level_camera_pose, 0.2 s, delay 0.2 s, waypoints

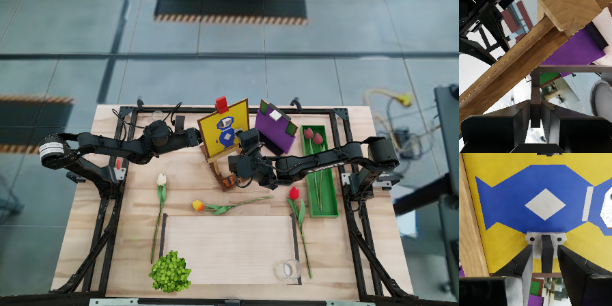R 38 816 442, -39 22 89, -9 -98 20, 23. L -66 839 468, 94 7 33, -22 88 43, 10. Camera 1040, 0 91 42, 100 0 0
R509704360461522589491402520023 L484710367594507533478588543010

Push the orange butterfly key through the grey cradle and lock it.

R509704360460521589490402519024 L484710367594507532479587543000
